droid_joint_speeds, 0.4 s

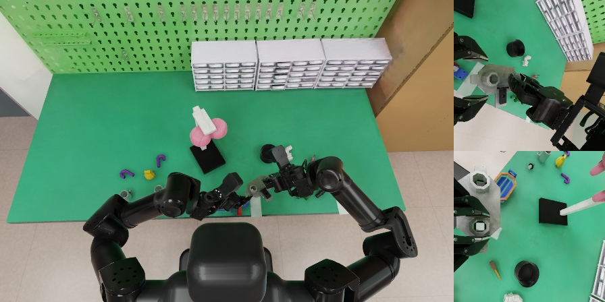R joints -39 -57 37 -117 -114 71 -42, 414 -166 223, 35 36 -86, 54 -83 -13, 28. L joints -42 36 -53 -132 91 60 41, 355 -69 265, 43 -66 -61, -83 -55 1, 53. Camera 28 -7 1248, 45 0 -89, 0 -100 0

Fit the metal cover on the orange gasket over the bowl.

[-0.10, -0.05, 0.14, -0.03, -0.05, -0.08, -0.01, 0.86, 0.00, 0.00, 0.00, 0.00, 0.00, 0.00, 0.00, 0.52]
